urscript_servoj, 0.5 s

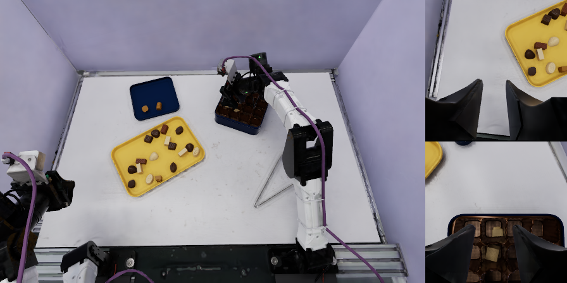R joints 12 140 123 -34 -41 -41, 559 -90 92, 33 74 -58, 92 -39 4, 52. L joints 28 33 45 -47 20 14, 197 357 211, 84 8 -54, 9 -100 0, 30. Camera 25 -43 803, 44 1 -90, -1 -100 -1
servoj([0.2119, 2.4396, 2.1469, -0.5911, -0.7111, -0.7208]) # right
rq_move(101) # right
servoj([0.4966, 0.5735, 0.7865, -0.8260, 0.3424, 0.2399]) # left
rq_move(165) # left

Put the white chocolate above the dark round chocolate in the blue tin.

servoj([0.5132, 2.3233, 2.1263, -0.6068, -0.4896, -0.5254]) # right
rq_move(96) # right
rq_move(164) # left
